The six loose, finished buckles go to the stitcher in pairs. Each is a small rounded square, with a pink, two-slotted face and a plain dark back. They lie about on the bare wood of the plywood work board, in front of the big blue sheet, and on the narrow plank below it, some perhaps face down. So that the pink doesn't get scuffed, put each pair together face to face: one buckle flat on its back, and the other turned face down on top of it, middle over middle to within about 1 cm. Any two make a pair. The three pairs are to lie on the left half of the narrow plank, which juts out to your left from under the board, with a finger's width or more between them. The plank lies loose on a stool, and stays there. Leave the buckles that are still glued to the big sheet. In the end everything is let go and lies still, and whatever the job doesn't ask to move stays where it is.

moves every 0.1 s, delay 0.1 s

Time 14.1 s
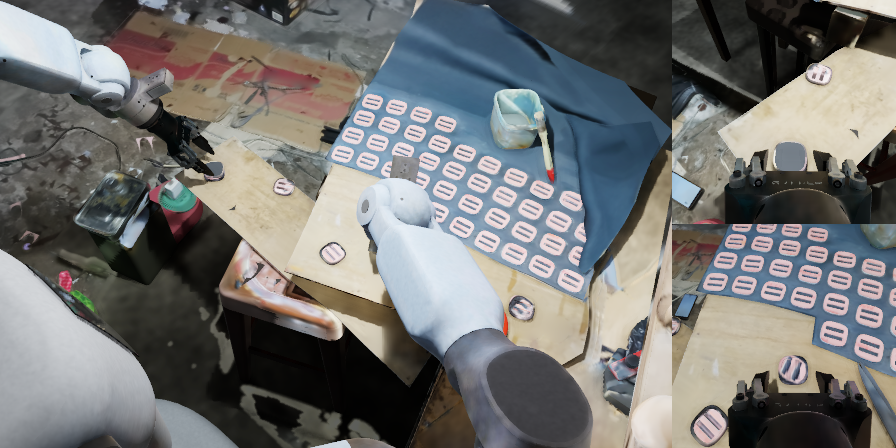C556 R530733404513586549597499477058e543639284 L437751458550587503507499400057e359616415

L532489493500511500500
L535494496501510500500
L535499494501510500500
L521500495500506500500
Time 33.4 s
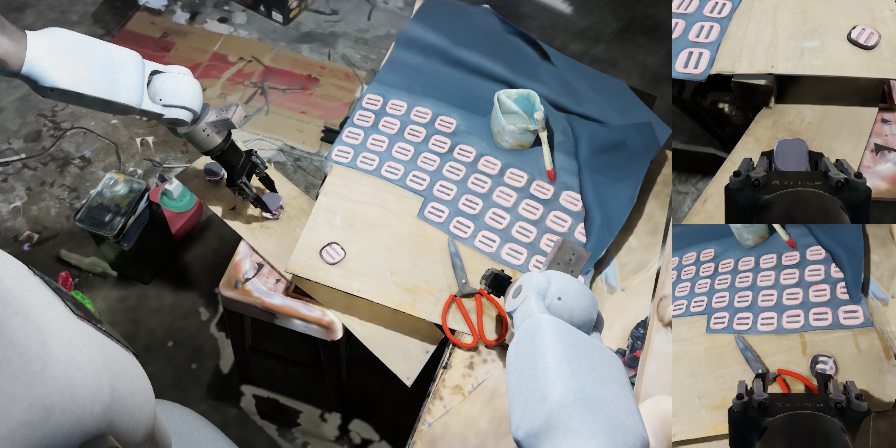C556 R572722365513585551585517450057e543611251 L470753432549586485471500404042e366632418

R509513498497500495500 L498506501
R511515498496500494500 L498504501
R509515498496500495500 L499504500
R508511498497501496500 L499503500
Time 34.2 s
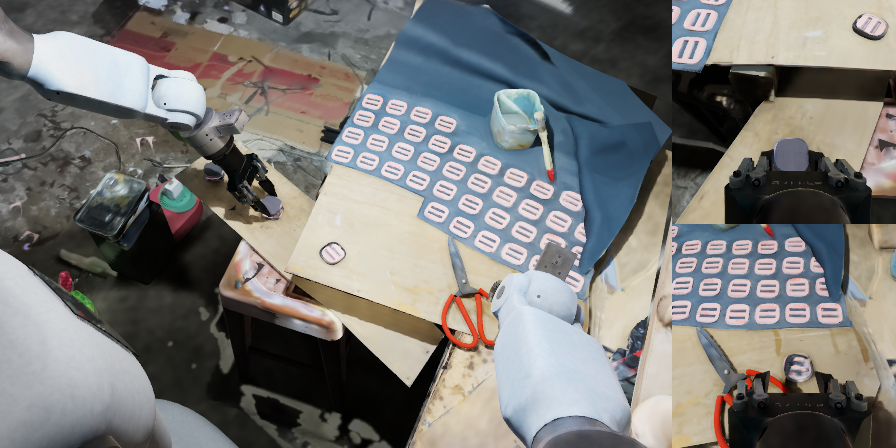C556 R579731364525586544585502448057e544612259 L470756432547587485471499404042e368633418

R504505498 L499502500
R504503500499500498500
R504504500499500497500
R502504499 L500501500
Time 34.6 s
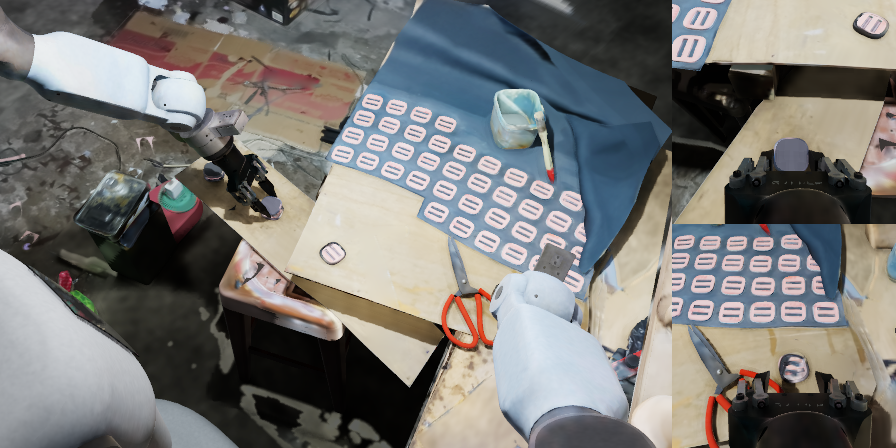C556 R581732364527586543585499447057e544612261 L469756432547587485471499404042e368633418

R500503499
hold
hold
hold
L500500500500500500516
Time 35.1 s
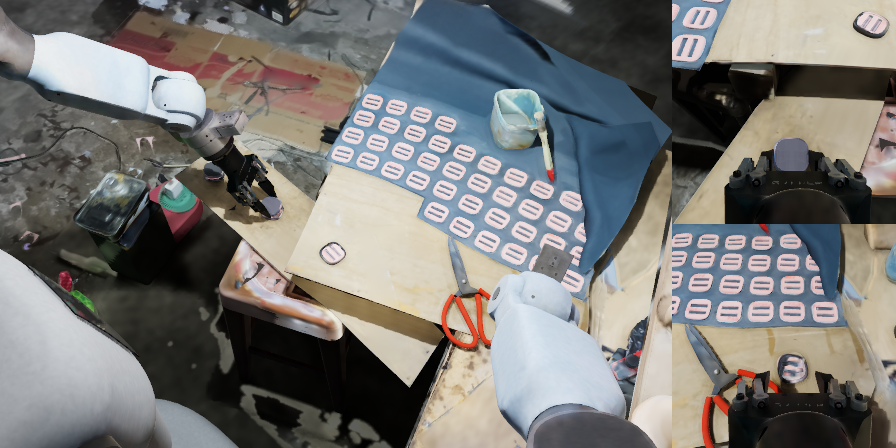C556 R581733363528586543585499447057e544612261 L469756432547587485471499404042e368633418

L500500500500500500516
L500500500500500500513
hold
hold
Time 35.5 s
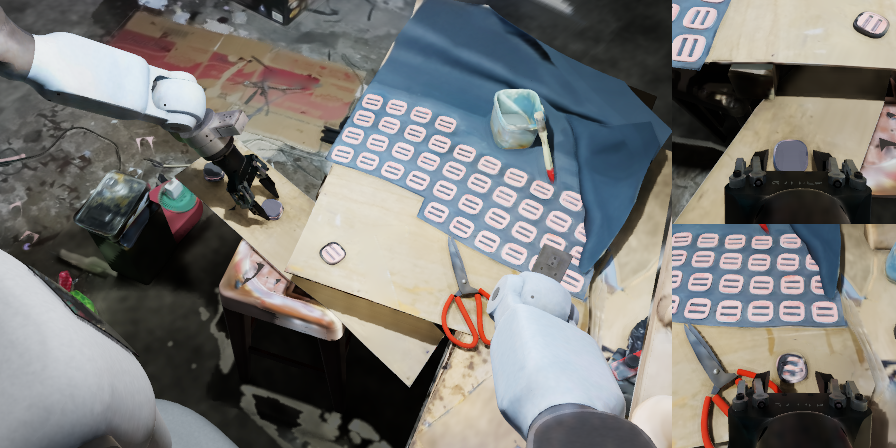C556 R581733363528586542585498448057e544612261 L469756432547587485471499404057e368633418

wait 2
L500490500
L500480500
L506461495500507499500
L511449488500514499500
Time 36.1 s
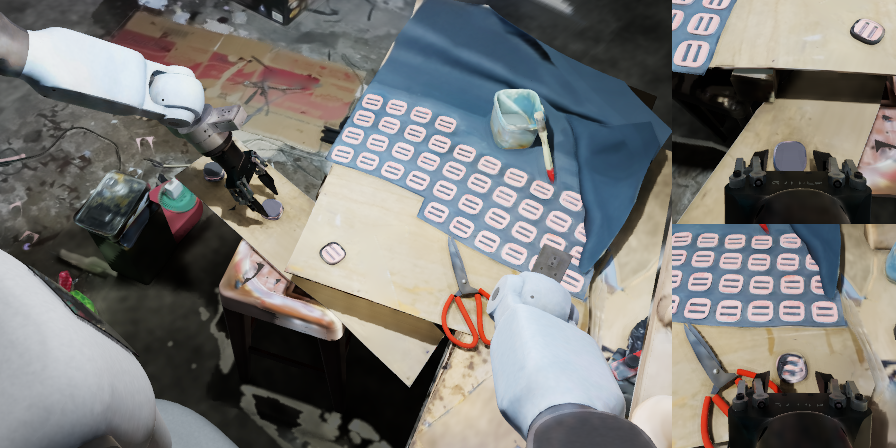C556 R581733363528586542585498448057e544612262 L469749430546587483468498405057e367629418

L521448481501515499500
L528454473501515500500
L528467469500514500500
L526476474501511499500
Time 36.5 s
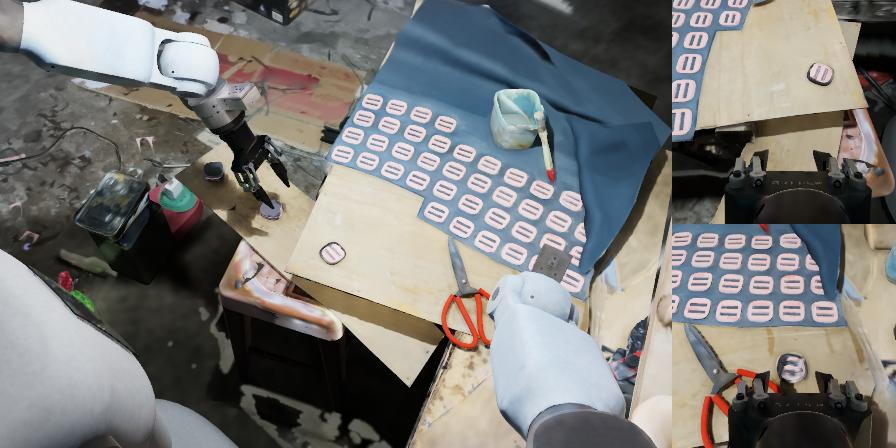C556 R581733363528586542585498448057e544612262 L479732420542587474448499414057e371622418

L522483475501510499500
L516487482500508500500
L518491481500508500500e521492500
L522494478501509499500
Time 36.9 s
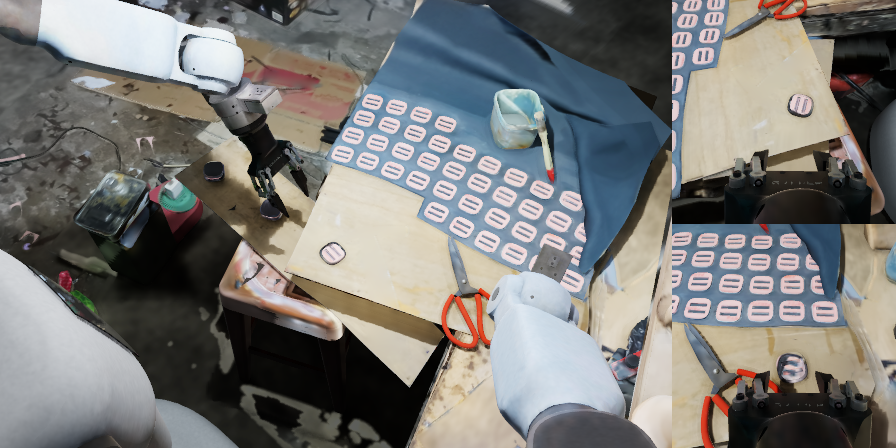C556 R581733363528586542585498448057e544612262 L485728412539587469439499420057e377619418

L522495475500509500500
L515497483500506500500
L513503488500506499500
L509510489500506500500
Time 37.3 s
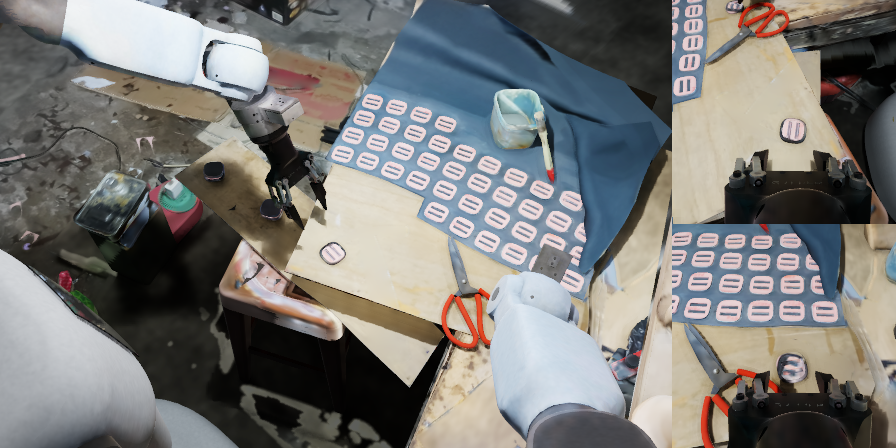C556 R581733363528586542585498448057e544612262 L493727404536587465430500428057e387618418

L508511490500505501500
L507508493500504500500
L506506495
L504505496500502500500
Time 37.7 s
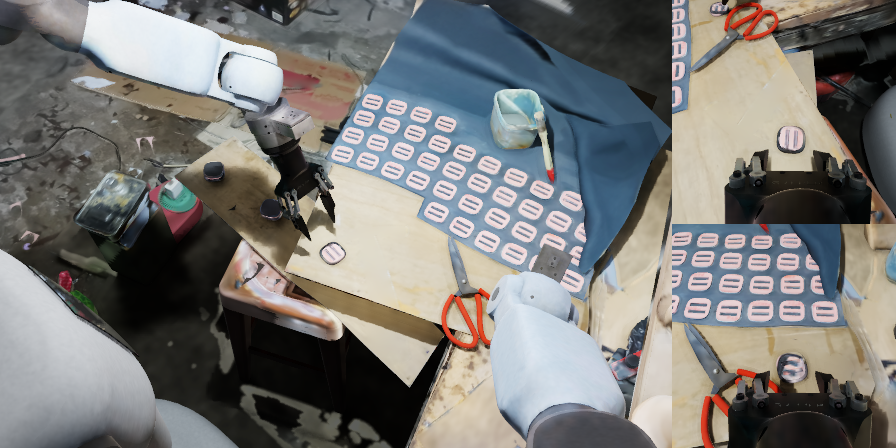C556 R581733363528586542585498448057e544612262 L495731400533587463426499432057e392620418

L504503496
L503502497500502500500
L503502497
L503503497500502500500
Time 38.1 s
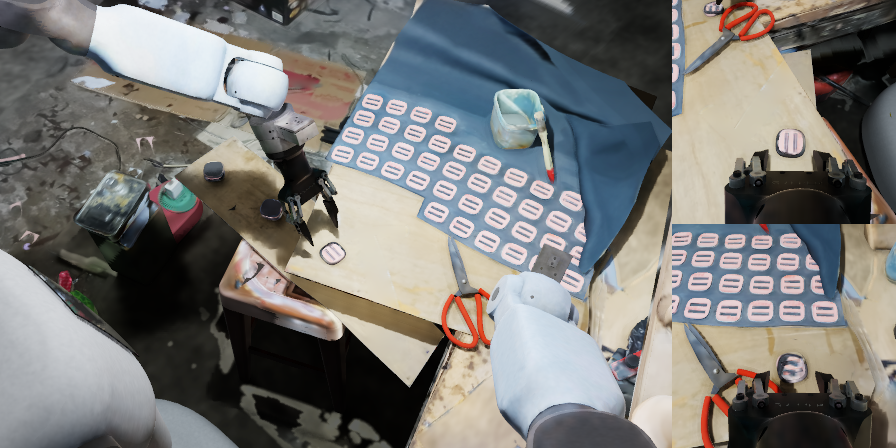C556 R581733363528586542585498448057e544612262 L497733399532587462425499434057e394621418

L503503496
L502502497
hold
hold
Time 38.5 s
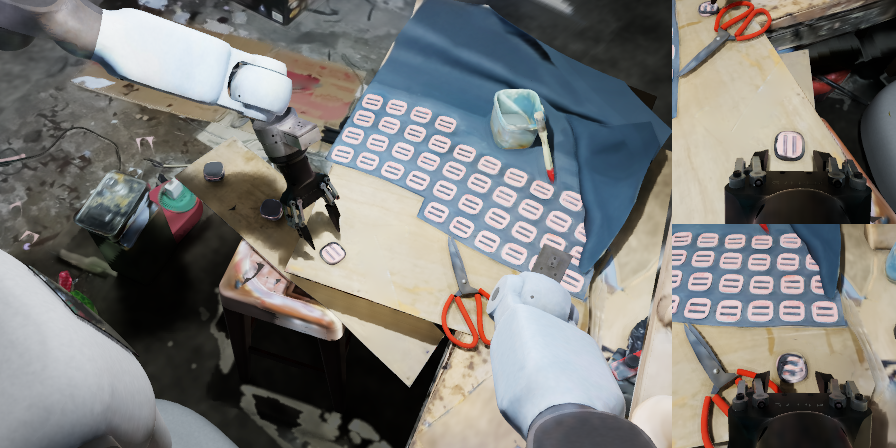C556 R581733363528586542585498448057e544612262 L497734398531587462424499435057e396621418

L502498500
L502498500
L501499500
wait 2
R502505502 L502505498
R503509504500498500500 L503509496
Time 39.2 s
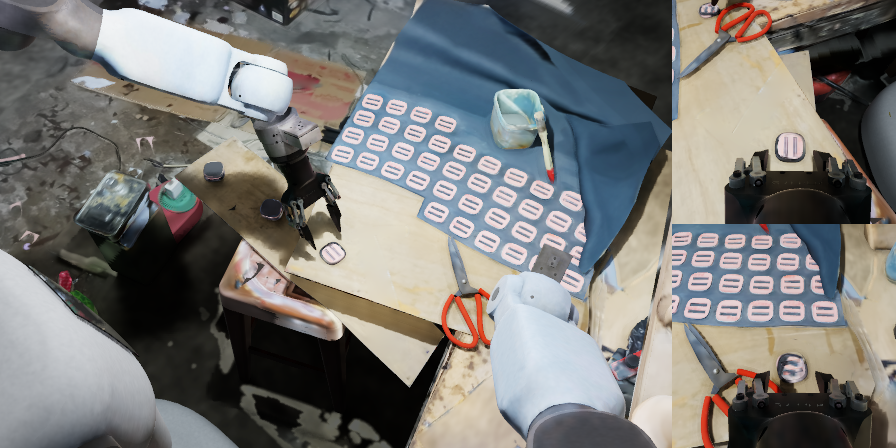C556 R581734363528586542585498448057e544612262 L498734398532587462424500435057e396622417

R504509505 L503511495
R506507504500499500500 L502509496
R504506503 L502507497
R504504502500499500500 L502505497
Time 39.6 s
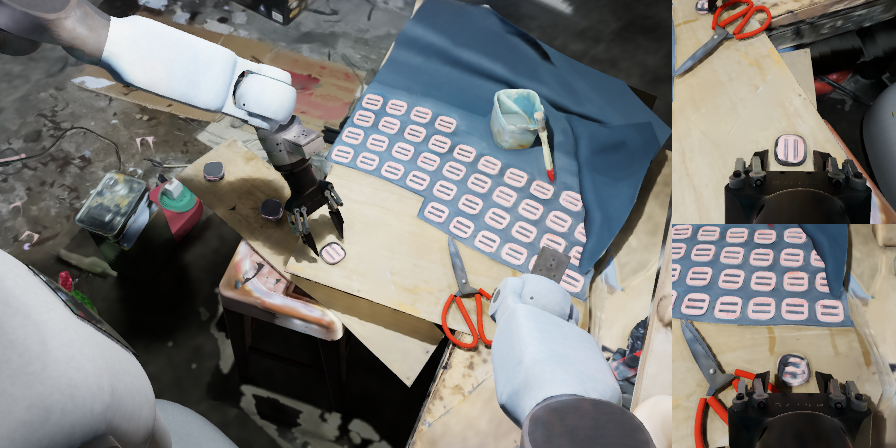C556 R582738365526586543587498450057e544614265 L499738396532587462424499435057e398624417

R503503503 L502505498
R503503503500499500500 L502505498
R503504502 L502505498
R503503502 L502504497
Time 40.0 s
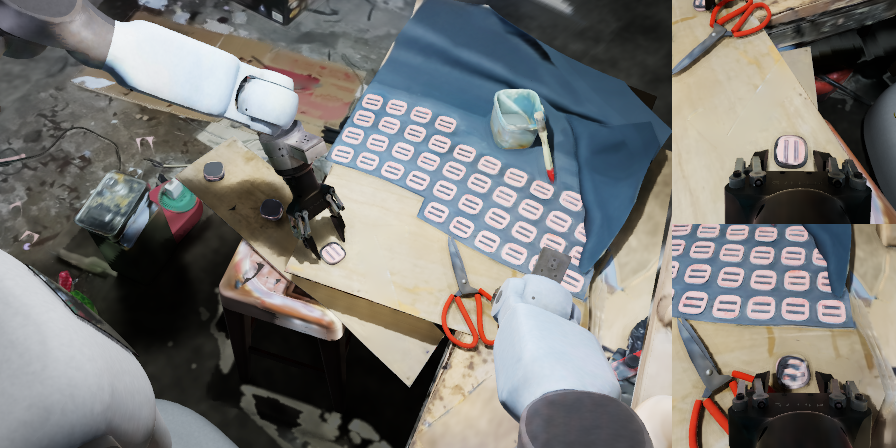C556 R582739366526587543587498451057e545615266 L499739395532587462424499435057e399625417

R502501502 L501502498
hold
hold
hold
hold
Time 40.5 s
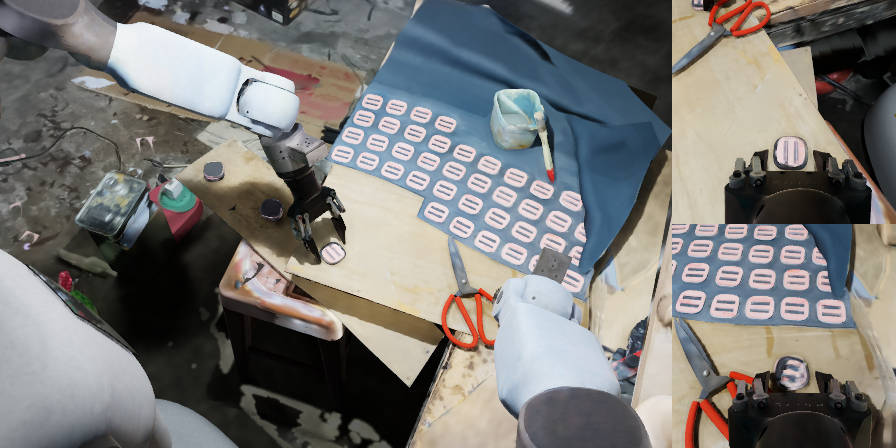C556 R583740366526587543587498451057e545616267 L500740395532587462424499435057e399625417

hold
hold
R500500500500499500469 L500500500500501500470
R500500500500499500469 L500500500500501500470
R501500499500500500479 L500500500500500500479
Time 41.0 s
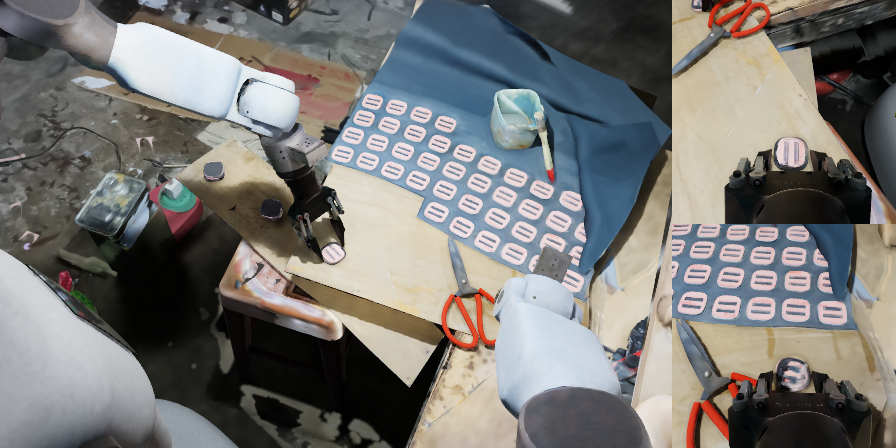C556 R583739367525586543588498452044e545615267 L500740395532587462423500436043e399625417

R501500499500500500484 L500500500500500500485
R500500499500500500485 L500500500500500500485
R500500499500500500485 L500500500500500500485
R500480499 L500480500
R500460500 L500460500
R501468504 L503467502
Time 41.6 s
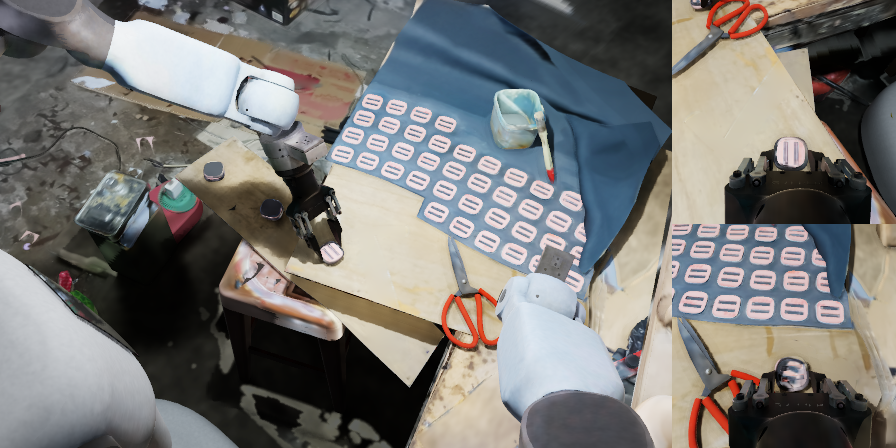C556 R583733365525587543588498452043e544614265 L499733395531587462424499436043e398623417

R499488503 L503487501
R497501499 L498500499
hold
hold
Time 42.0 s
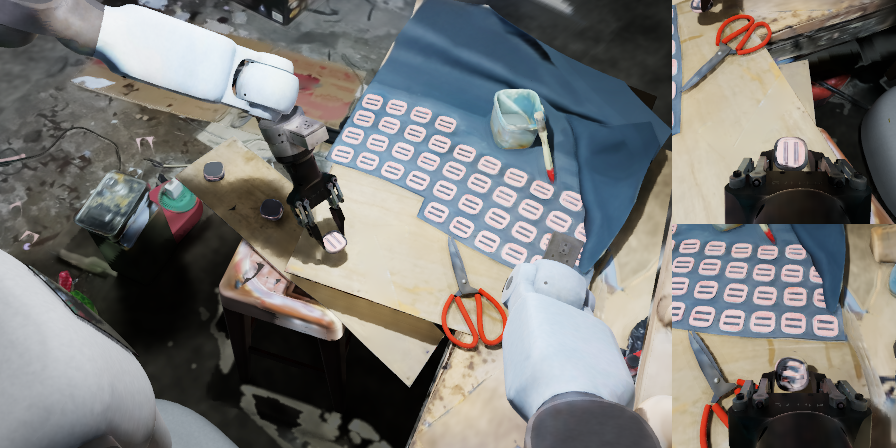C556 R583730366526586544588498452043e544611263 L500730395532587462423500436043e396620417

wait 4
L490496511500497500490
L481493522500494500490
L478492526500492500490
L478496524500493500490
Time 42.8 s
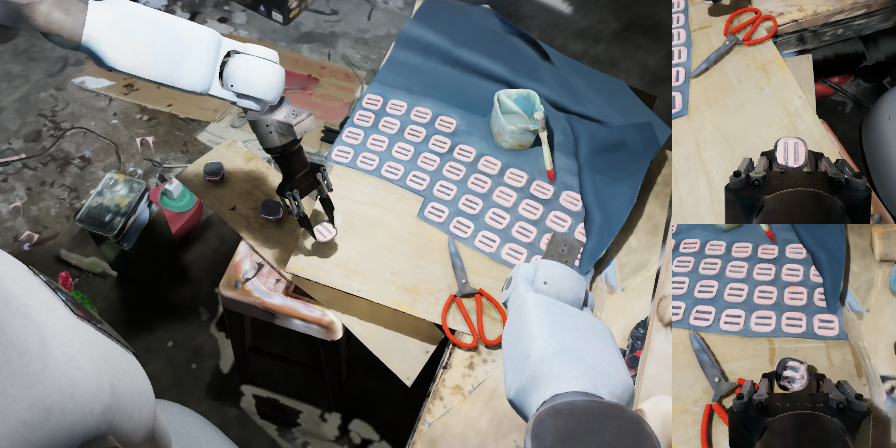C556 R583730366525586543588498452043e544611263 L495728401534587464427499431043e390619418

L477501525500493500490
L476504527500493500490
L484502517501495500490
L485503517501495499490
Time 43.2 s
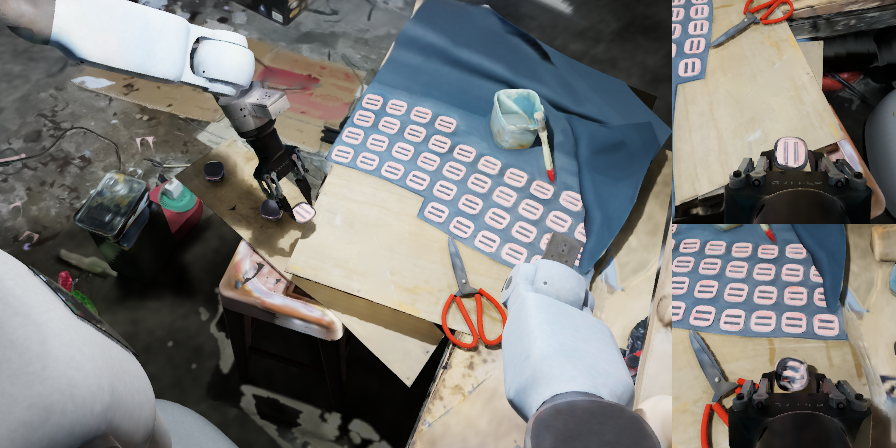C556 R583730366525586543588498452043e544611263 L485729411537587467435499424043e380618418

L481505521500494499490
L476508528500493500490
L484506520500495500490e490498499
L484507519500495500490
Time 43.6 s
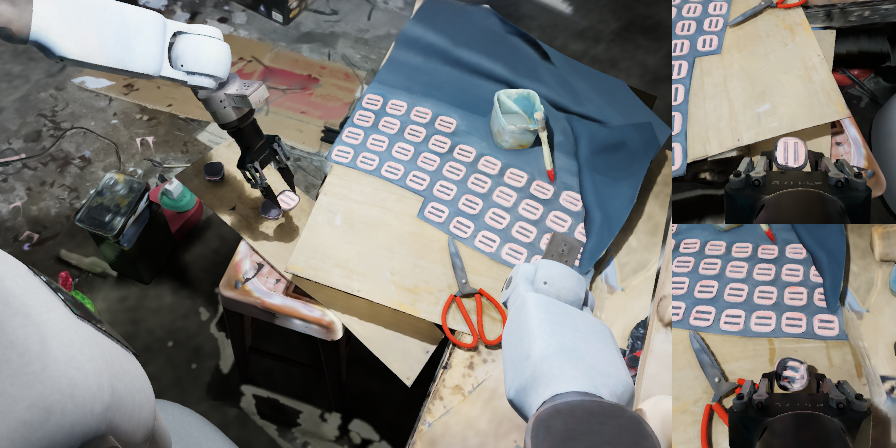C556 R583730366525586543588498452043e544611263 L477731419540587470442499419043e372619418

L480508524501494500490
L477510529501492500490
L484508520501494500490
L484511519500495500490
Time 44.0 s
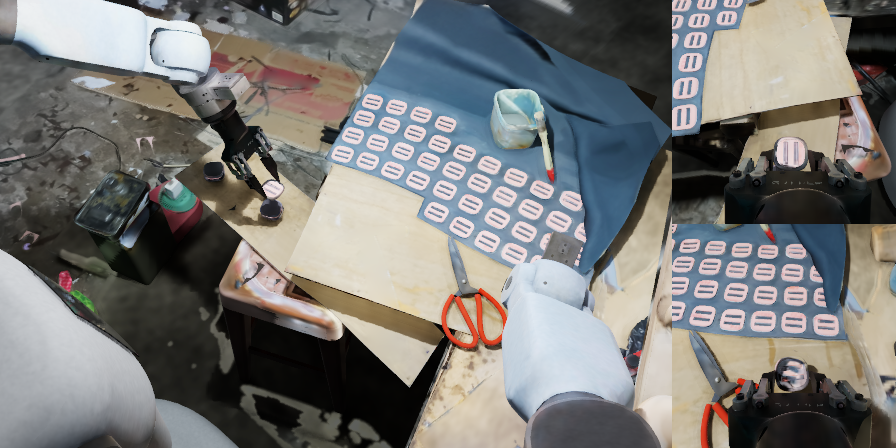C556 R583730366525586543588498452043e544611263 L469734429542587475450500414043e367620417

L481514522500494500490
L475518527500492500490
L483513518500494500490
L485516516500494500490
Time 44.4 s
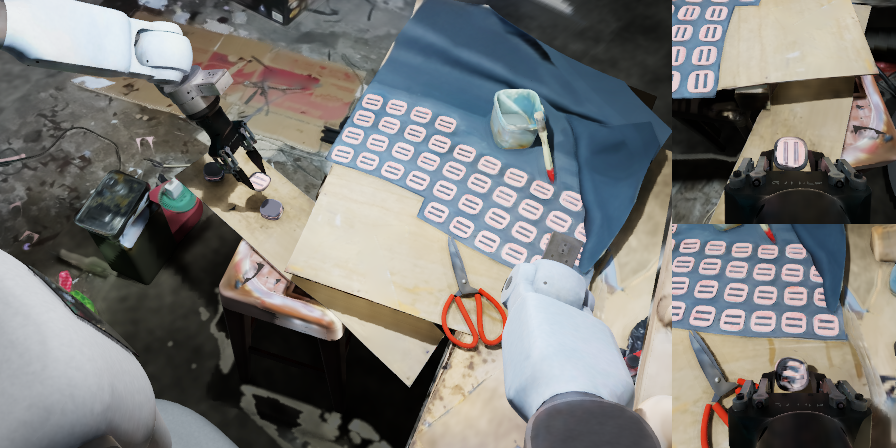C556 R583730366525586543588498452043e544611263 L462739437544587478457499410043e363623417

L485520518500494500490
L481523521500493500490
L486517515500495500490
L491518509500496500490
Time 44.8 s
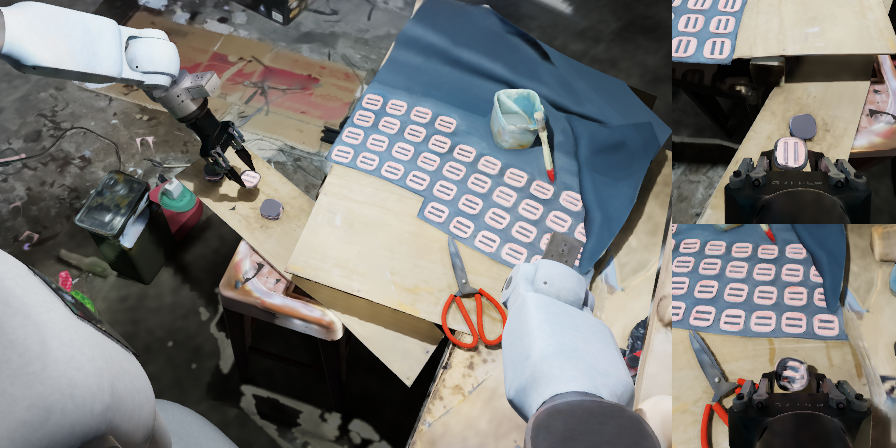C556 R583730366525586543588498452043e544611263 L457745443546587481464499407043e361625417

L496518505501497500490
L497518503500498500490
L499514502500498500490
L498512504
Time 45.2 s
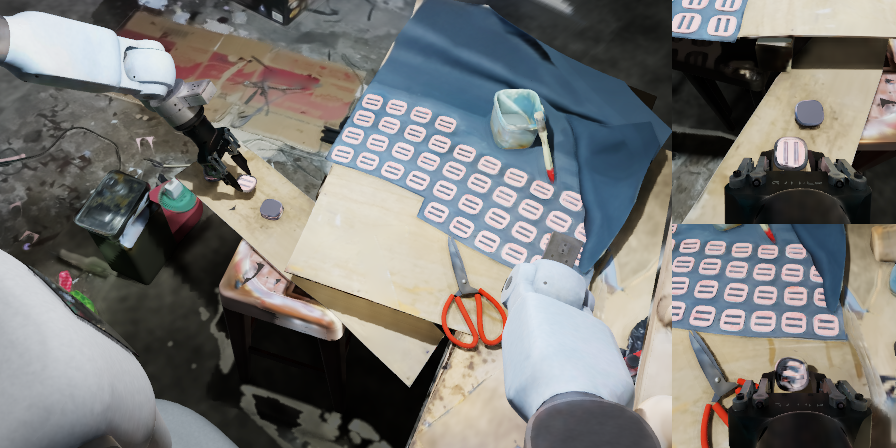C556 R583730366525586543588498452043e544611263 L454752445547587484468499405043e362629417

L499509502500499500490
L500507502
L501506502500499500490
L501505502
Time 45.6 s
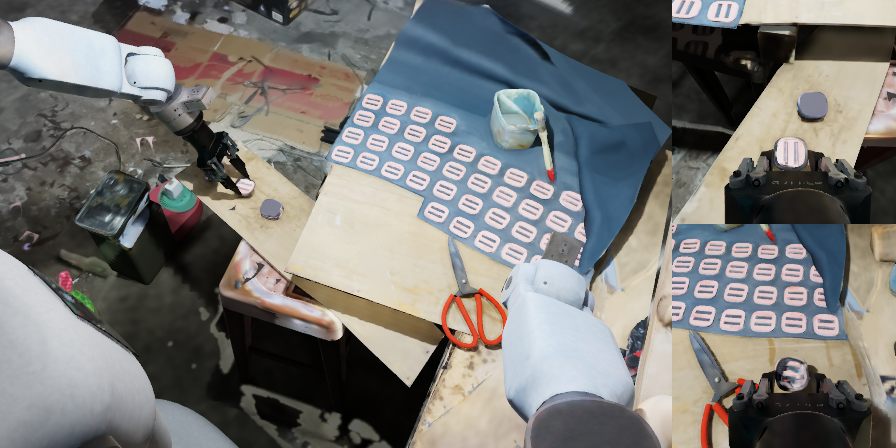C556 R583730366525586543588498452043e544611263 L454755446547587484470499405043e362630418

L501505502501499499490
L501506502
L500504500500499500490
L500502501
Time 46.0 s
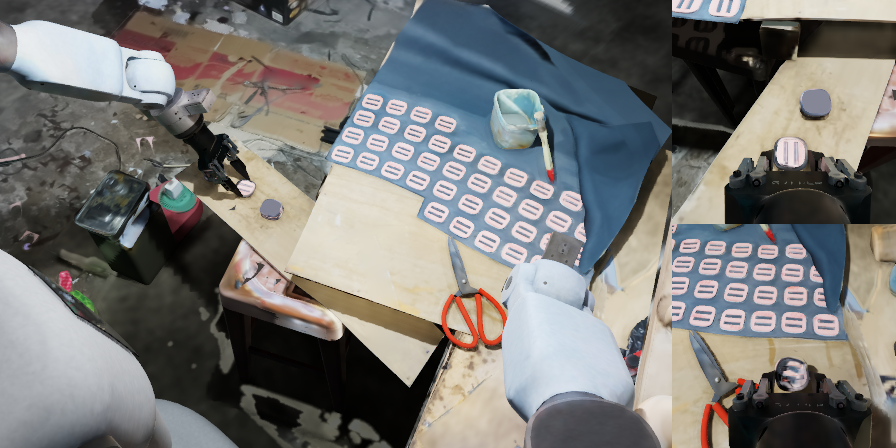C556 R583730366525586543588498452043e544611263 L454757446547587485471499404043e363631418

L501501501
L502500501
L502500501
hold
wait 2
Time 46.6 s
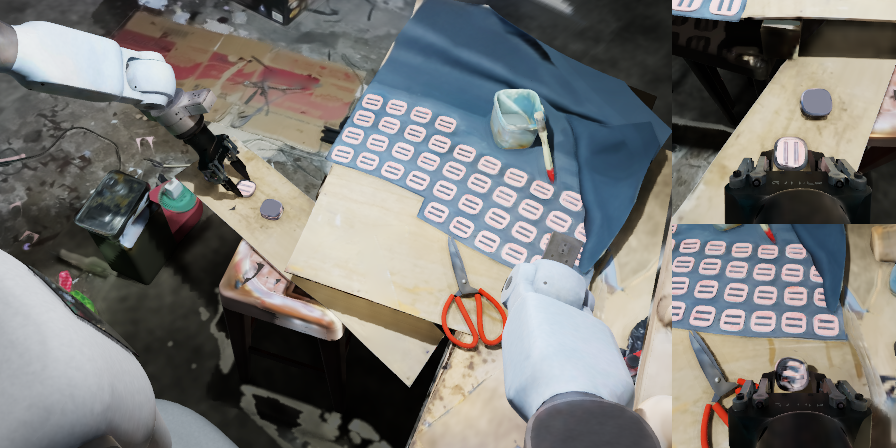C556 R583730366525586543588498452043e544611262 L454757446547587485471500404043e363631418

hold
R495487501504499507490 L500500500500500500539
R489475503508499514490 L500500500500500500539
R489469505510500515490 L500490500500500500531
R484471507511499516490 L500480500500500500512
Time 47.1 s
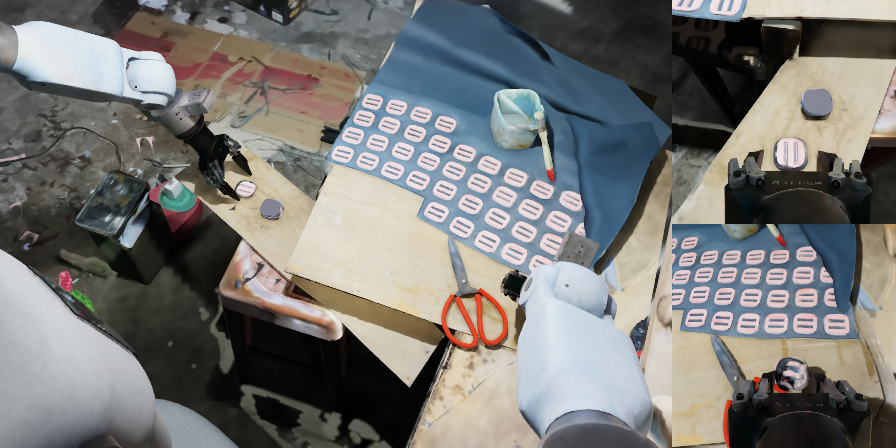C556 R578722367511585551587517454043e543610257 L454757446547587485471499404079e362630417

R480473507511499516490 L502474499499501497500
R481474506510499516490 L503474497499502494500
R478475507510499516490e499499492 L504471495498502492500
R479477507510499516490e499499494 L507466491498502491500
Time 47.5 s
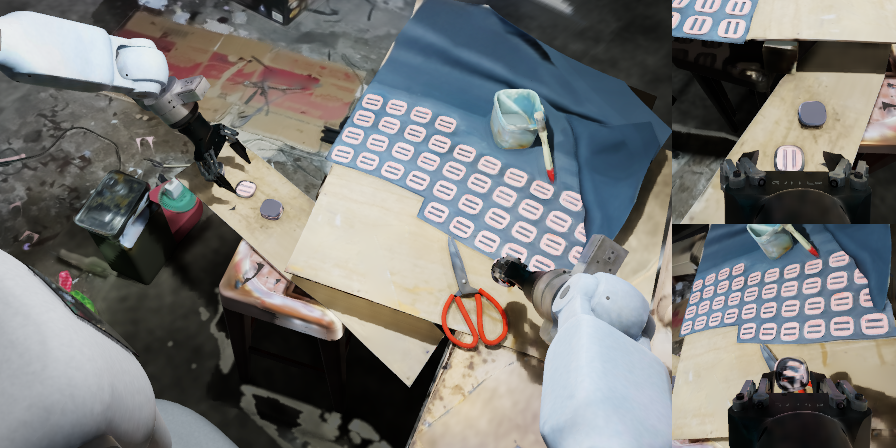C556 R569713370491577563582542460043e543611251 L454748446551584483470499405080e358628416

R480481505509499515490 L510464489498503490500
R482482505508499514490 L511464486497503489500
R486489503506499510490 L509473490498502492500
R487489503505500509490 L509473489499502492500
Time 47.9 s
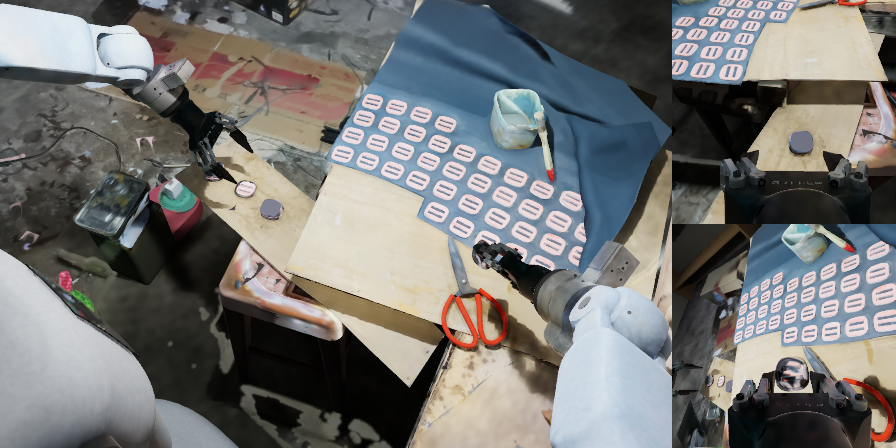C556 R560705373475565572572562469043e543612249 L457735442561576479467500405080e350626414

R484487504506500512490e500499503 L512468485498503490500
R484487504507499511490e500497506 L511468485498503491500
R487490503506499510490 L511469485498503491500
R486488504506499511490 L513467483497503490500
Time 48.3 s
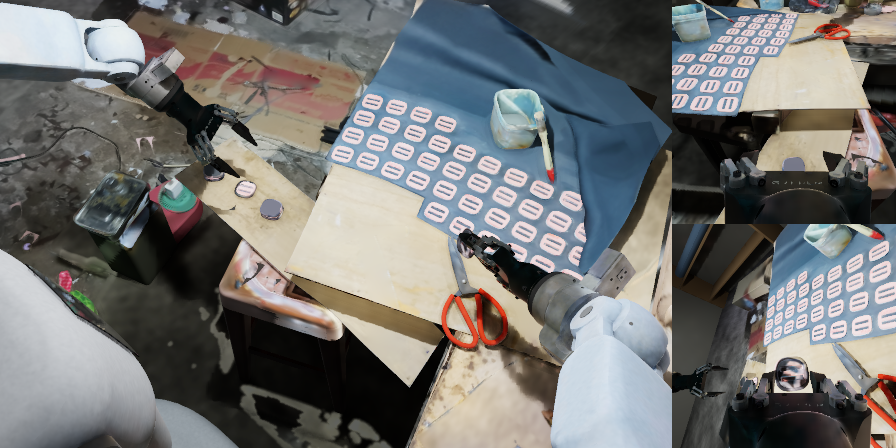C556 R552698376463551577559577477043e543613249 L462722436570566474464502407080e344625411

R484489505506499511490 L513467483497503490500
R490494503504500506490 L509479489499502493500
R491494502503500506490 L509480489499502493500
R486490504505499509490e501498508 L512473484498502491500
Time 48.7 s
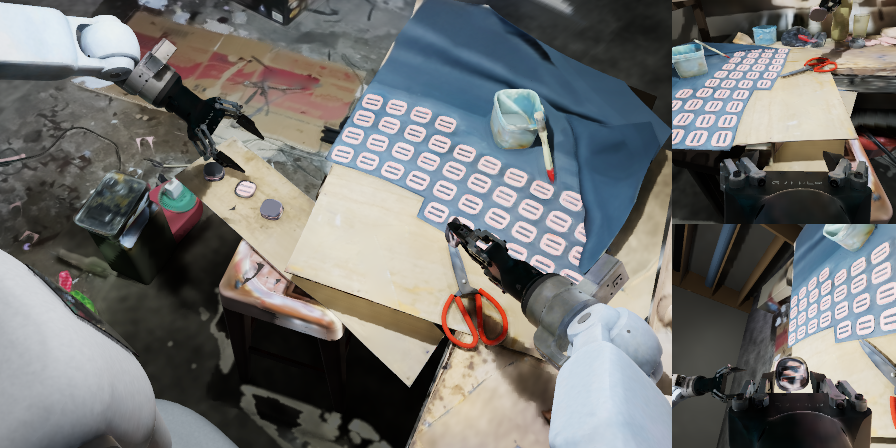C556 R547694377457541580550585483043e544614250 L466712431577557470462503408080e341625410

R482489504506499511490e501499510 L514468481498503490500
R490496501503500507490 L509478487499502493500
R490494502504500507490 L510478487499502493500
R485491504506499509490 L513473483498503491500
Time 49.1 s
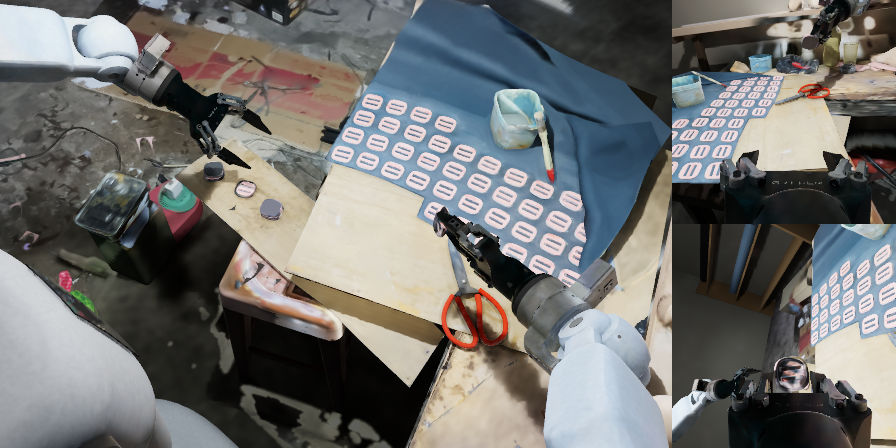C556 R542690379452531582540591489043e544614252 L470704425581548467460505408080e339626409

R482490505506498511490 L516469481498503490500
R487494503504499508490e501500510 L510479486498502493500
R489494503504500507490e501500509 L511480485498502493500
R486491504505499509490 L514476483498502491500
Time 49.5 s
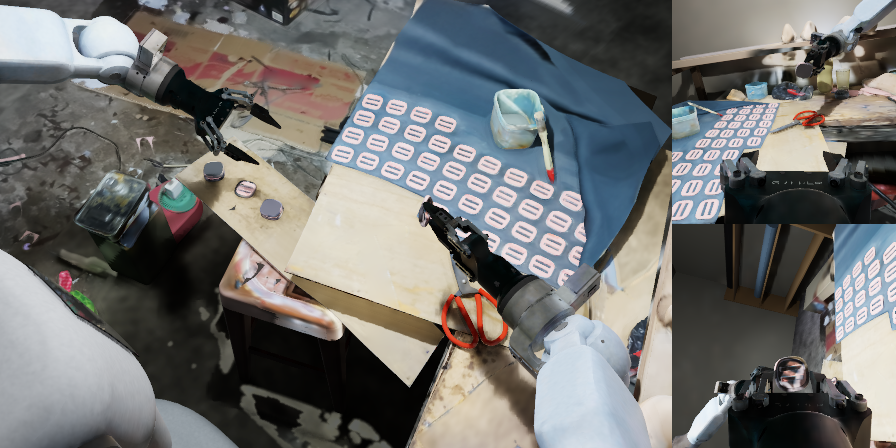C556 R535686381448516584527596498043e545617255 L476692419586536463458507409080e339626409

R482490505506499510490 L516473479498503490500
R488495503504499507490 L511482484498503494500
R487493503504499508490 L512483484498503494500
R485489505506499510490 L516478482498502491500
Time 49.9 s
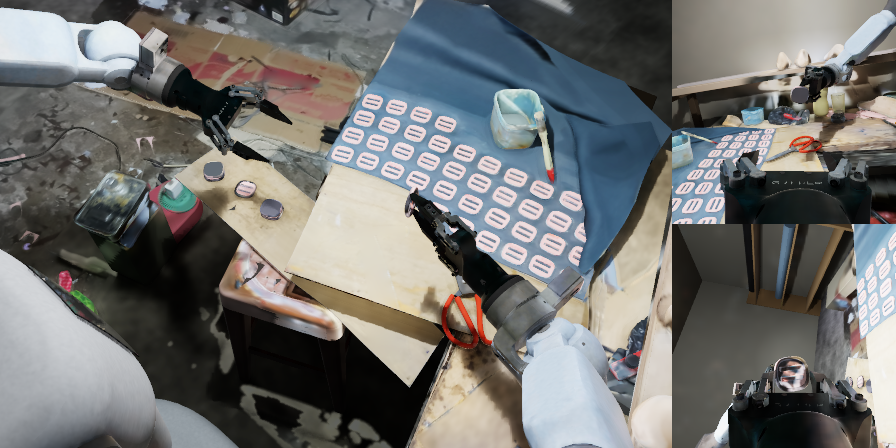C556 R530682383445505584516599505043e545619257 L481684413588526460457509410080e340626409

R481489505506499511490 L518475478498503490500
R488495503503499507490 L510485485498503494500
R487494503504499507490 L513486486498502494500
R484489506507499510490 L518482482498502492500
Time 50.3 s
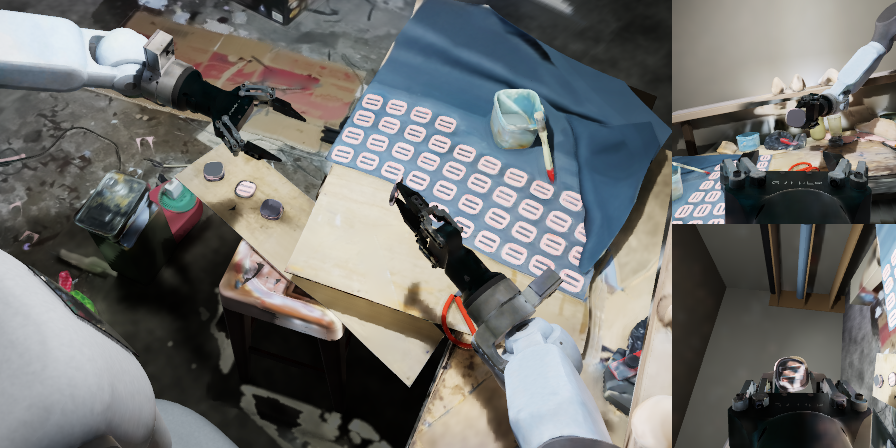C556 R523677385444490583502599513043e546623261 L488675407589514457456512411080e344627411

R482490506506499511490 L519481479498503491500
R481489507506499512490 L521483479498503491500
R480487508508499513490e501527505 L524486480498503491500
R481491506506499511490e500528501 L520490483498502493500
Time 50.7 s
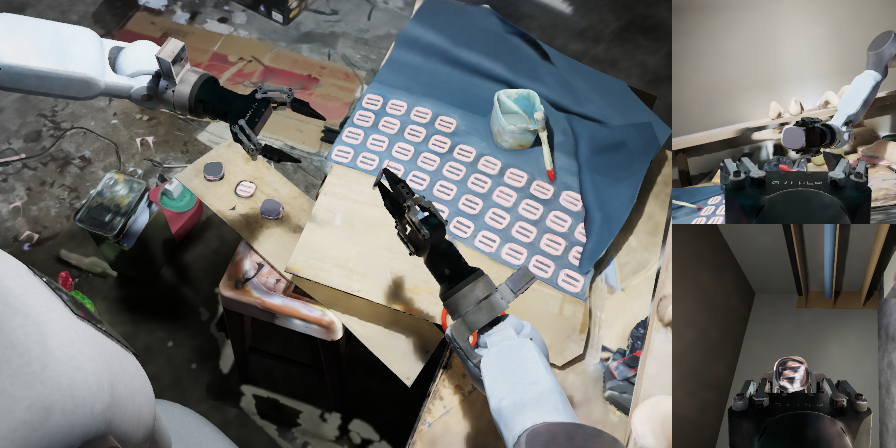C556 R517673388446475580488597522043e546628265 L496668400589502454454515412080e349628413

R485492506505499510490 L517496488499501496500
R488490508506499510490 L516498490499501497500
R488492508505499509490e498525505 L515498490499501497500
R492495506504500507490e498525498 L512499494e508514502
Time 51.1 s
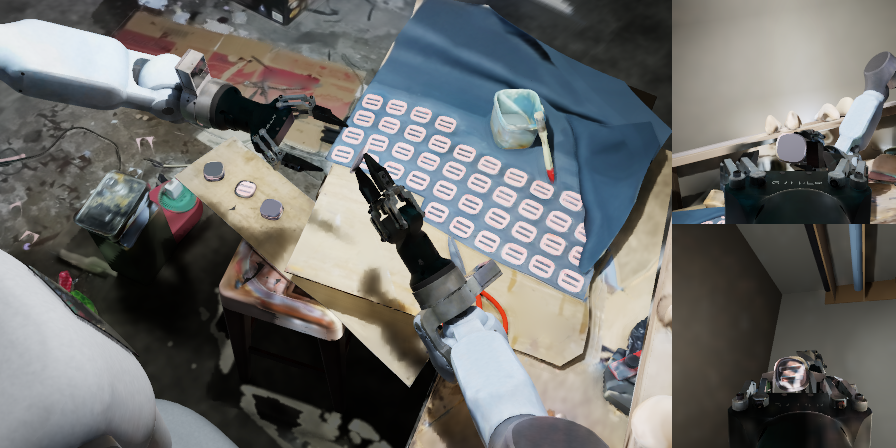C556 R509668391449460576473592530043e546637268 L503666394588496452454516413080e356630416

R497498502502500504490 L506499497500501499500e501514500
L505498498
L506500497
Re499510491 L506500495
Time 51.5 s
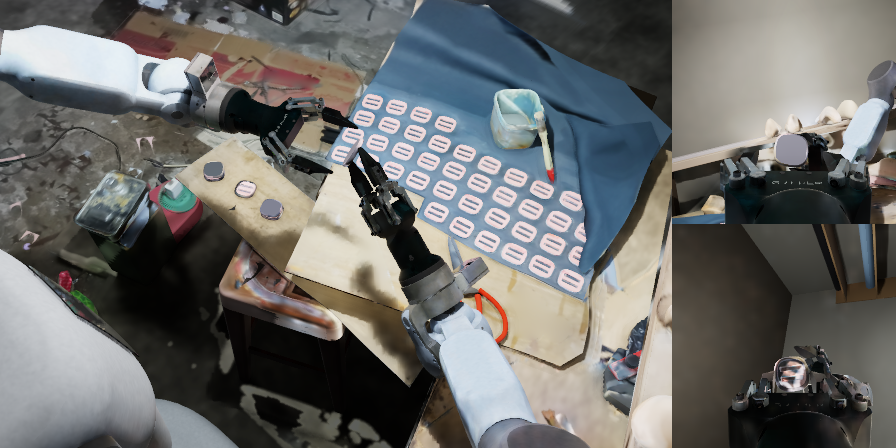C556 R508667393451456575468589532043e545642267 L506666393587494452453516413080e359633417

Re499512490 L505500496
R502501499 L504500497
L504500497e501507500
L504500497e501508500
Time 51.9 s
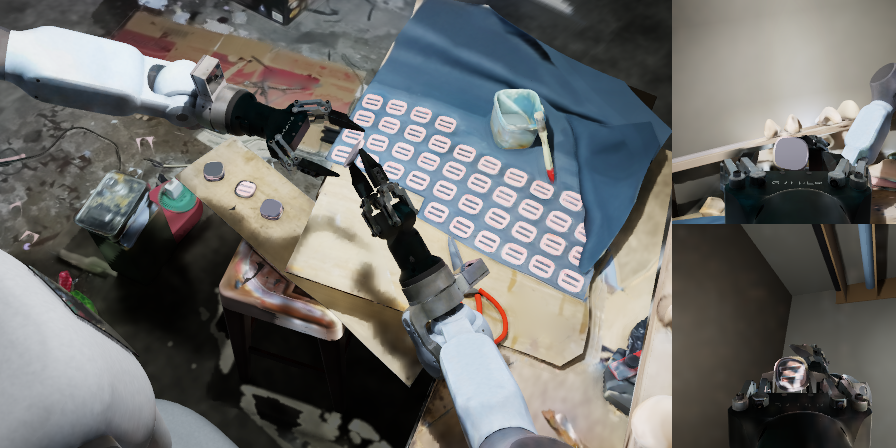C556 R508667392451456575468589532043e545645265 L509666391587494452453516413080e360634417

L504500498
Re499508494 L502500498
Re499507494
hold
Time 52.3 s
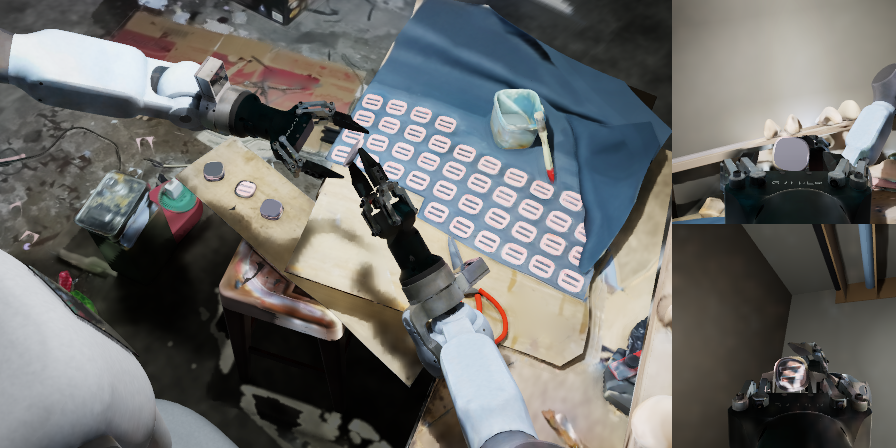C556 R508667392451456575468589532043e545646264 L510666391587494452453516413080e361635417

hold
hold
L500500500500500500460
L500500500500500500460
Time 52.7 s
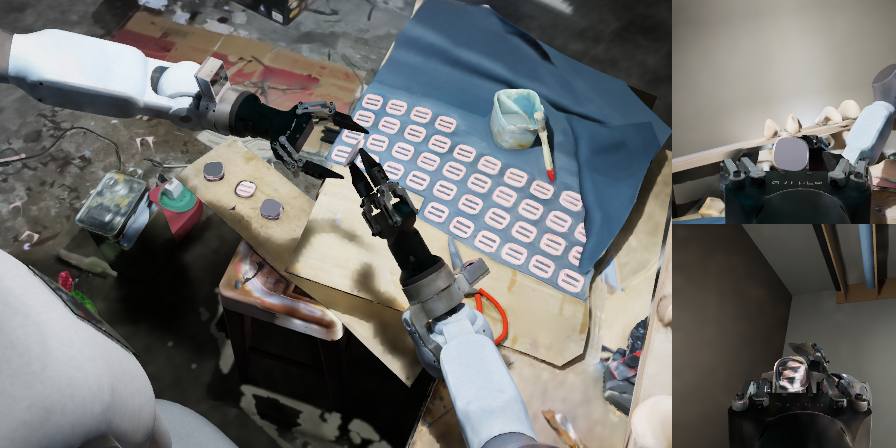C556 R508667393451456575468589532043e545646264 L510666391587494452453516413075e361635417

L500500500500500500460
L500500500500500500476
L500500500500500500483
L500500500500500500483
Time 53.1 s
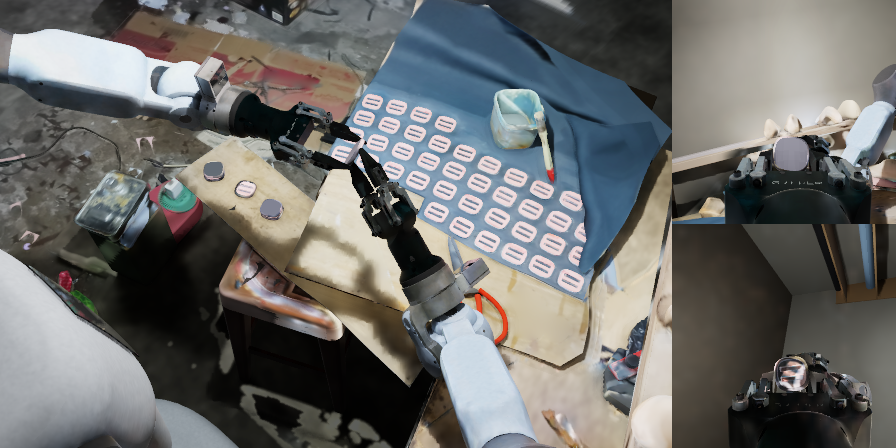C556 R508667392451456575468589532043e545646264 L510666391587494452453516413045e361635417

L500500500500500500483
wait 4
R500500500500500500516
R500500500500500500516
R500500500500500500513
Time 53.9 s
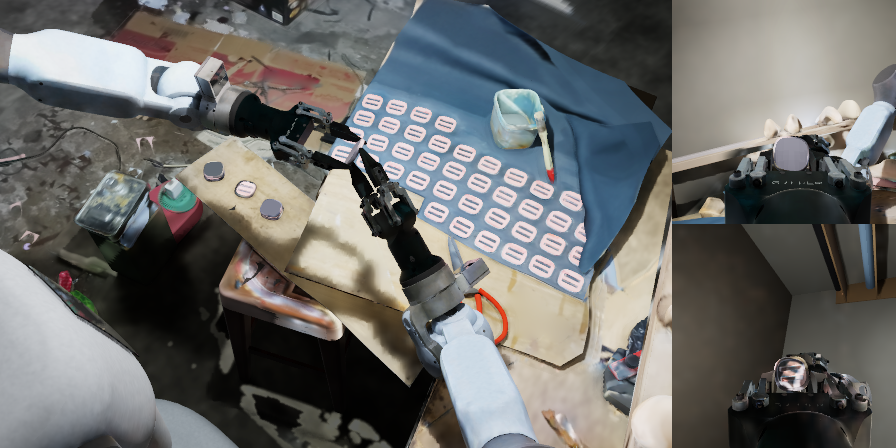C556 R508667392451456575468589532049e545646264 L510666391587494452453516413044e361635417

hold
hold
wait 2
R507506491 L494500503
R513511482 L489501505
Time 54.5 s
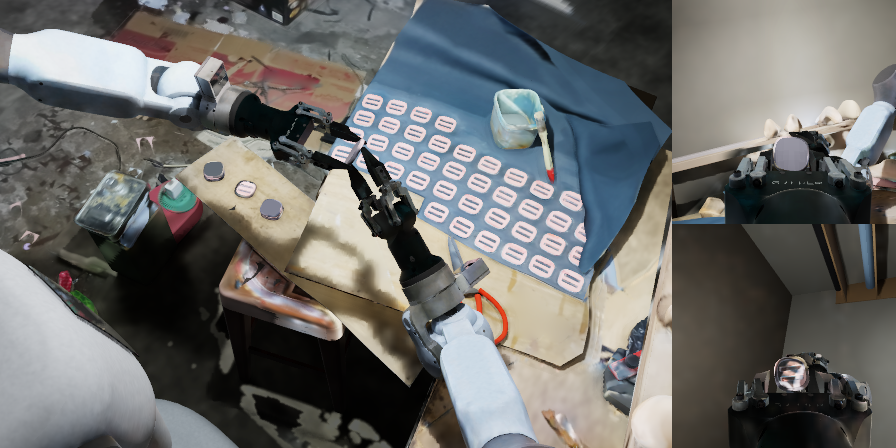C556 R508667392451456575468589532058e545647263 L509666391587494452453516413044e360635417

R515514481 L481507512501499504490
R512512484e498508486 L474512516502498508490
R511510486e498509487 L472513520503497509490
R508505492 L475515518502498509490
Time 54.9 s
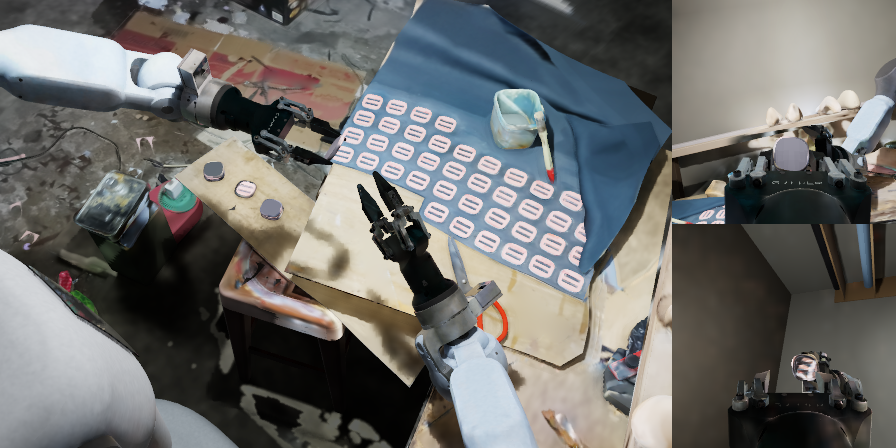C556 R513673384451456575468589532058e544648259 L500670398589504454454514412044e352633414

R503501498 L477519518502498509490
L478522519503498509490
L486514513502498506490
L488514514502498506490
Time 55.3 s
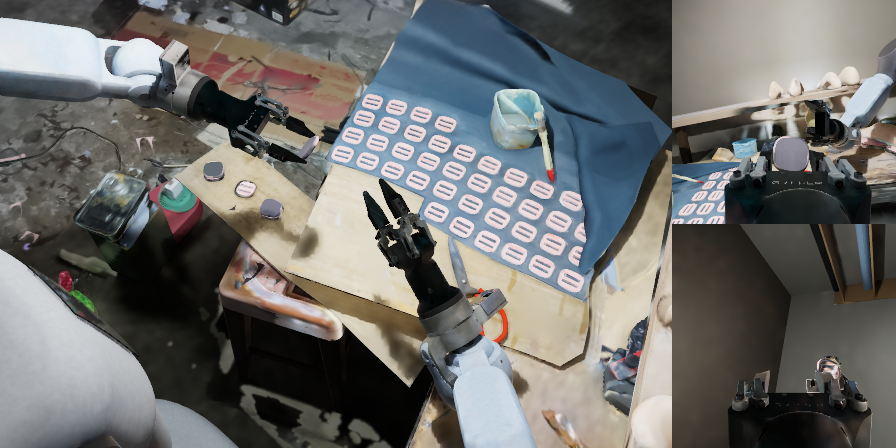C556 R514673383451456575469590532058e544649257 L492677403589515456455512412044e345631412

L484521516502498508490
L481525520502497509490
L487517514502498506490
L488517514502498506490
